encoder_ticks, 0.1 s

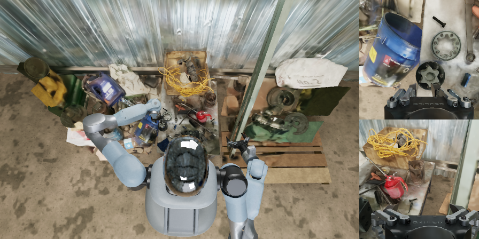R joints -112 78 73 136 17 -31 -39, 294 -339 252, 79 20 -59, 26 -97 2, 104. L joints -16 -44 71 -97 -153 28 -67, 417 189 104, -1 0 -100, 7 -100 0, 30. Camera -26 18 1388, 35 1 -94, 3 -100 0
778,2933,2880,3593,2239,1692,1599,104,1862,1553,2855,940,306,2367,1285,30

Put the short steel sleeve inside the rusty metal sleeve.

778,2933,2880,3593,2239,1692,1599,104,1822,1648,2847,896,295,2432,1282,30
